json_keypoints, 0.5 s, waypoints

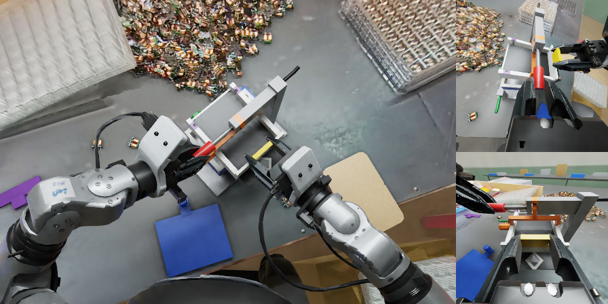R 283 -48 134, 71 67 -24, 69 -73 -1, 40. L 268 49 158, 49 -67 -56, -72 -67 17, 16. Camera 107 3 718, 28 0 -96, 2 -100 0
{"right": {"points": [198.2, -128.3, 163.0, 262.3, -26.5, 134.3, 303.5, -70.2, 134.0]}, "left": {"points": [208.7, 129.2, 225.1, 254.8, 36.8, 161.3, 280.5, 60.7, 155.1]}}

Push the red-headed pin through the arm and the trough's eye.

{"right": {"points": [197.9, -128.3, 162.3, 275.9, -41.0, 133.9, 289.5, -55.6, 133.8]}, "left": {"points": [214.2, 123.3, 225.9, 265.8, 35.8, 161.3, 280.3, 49.1, 157.9]}}
